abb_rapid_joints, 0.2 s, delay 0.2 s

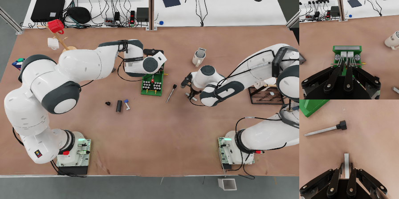R joints 9 15 24 -152 -21 165 2, 324 -277 15, 0 0 -100, 78 -63 0, 30. L joints -54 29 3 -108 47 152 -84, 492 0 149, 52 -7 -85, -11 -99 1, 15. Camera -88 20 1054, 35 1 -94, 0 -100 -1
T_ROB_R: MoveAbsJ [8.8,14.8,24.2,-152.3,-20.8,164.8,2.0], vmax, fine, tool0;
T_ROB_R: g_MoveTo 30.3;
T_ROB_L: MoveAbsJ [-53.9,28.7,2.6,-107.7,47.0,151.5,-84.0], vmax, fine, tool0;
T_ROB_L: g_MoveTo 15.2;

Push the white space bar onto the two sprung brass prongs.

T_ROB_R: MoveAbsJ [8.8,14.2,24.4,-152.9,-20.6,164.6,1.9], vmax, fine, tool0;
T_ROB_R: g_MoveTo 29.7;
